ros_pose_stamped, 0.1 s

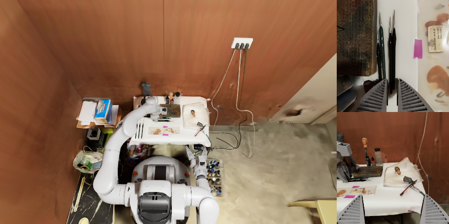R 355 -247 154, 93 3 -38, 1 -100 -5, 119. L 644 49 25, 11 -5 -99, -99 -2 -11, 20. Camera -115 -44 1391, 52 0 -85, 2 -100 2
right_pose: {position: {x: 0.3547, y: -0.2470, z: 0.1537}, orientation: {x: -0.830, y: 0.010, z: -0.557, w: 0.023}}
right_gripper: {position: 0.1186}
left_pose: {position: {x: 0.6437, y: 0.0488, z: 0.0254}, orientation: {x: -0.712, y: 0.699, z: -0.057, w: 0.022}}
left_gripper: {position: 0.0202}

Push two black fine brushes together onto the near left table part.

left_pose: {position: {x: 0.6438, y: 0.0488, z: 0.0201}, orientation: {x: -0.712, y: 0.700, z: -0.056, w: 0.022}}
left_gripper: {position: 0.0214}
